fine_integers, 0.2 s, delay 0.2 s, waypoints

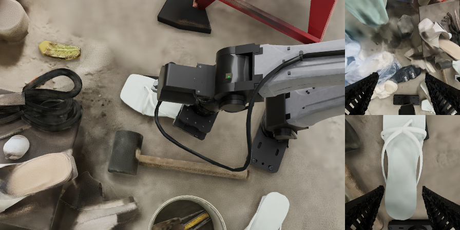R 180 -180 49, 20 -1 -98, -2 -100 1, 79. L 268 273 313, 48 0 -88, 1 -100 1, 94. Camera 148 27 761, 9 -24 -97, -92 -40 1
18012,-17994,4922,31142,-312,3109,7895,26801,27288,31271,30392,239,7765,9400

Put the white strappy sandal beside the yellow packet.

18220,-17827,5001,31157,-481,3096,7774,26801,27286,31274,30390,239,7766,9400
